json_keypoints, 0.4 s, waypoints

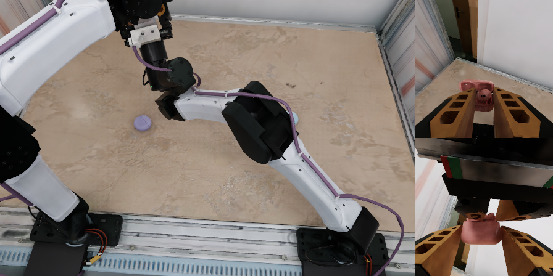R 433 185 305, 70 30 65, 26 -95 16, 60. L 442 178 336, 86 27 -44, 35 -93 12, 22. Camera -125 8 716, 48 1 -87, 6 -100 2
{"right": {"points": [348.4, 149.0, 227.3, 422.1, 223.3, 298.5, 443.3, 146.7, 311.0]}, "left": {"points": [338.9, 145.5, 389.0, 449.1, 158.3, 338.8, 434.3, 197.2, 333.7]}}

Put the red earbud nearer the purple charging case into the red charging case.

{"right": {"points": [348.4, 148.4, 228.4, 421.0, 220.8, 301.4, 441.6, 148.2, 313.1]}, "left": {"points": [336.8, 147.7, 390.7, 446.2, 160.9, 339.5, 433.2, 196.2, 334.9]}}
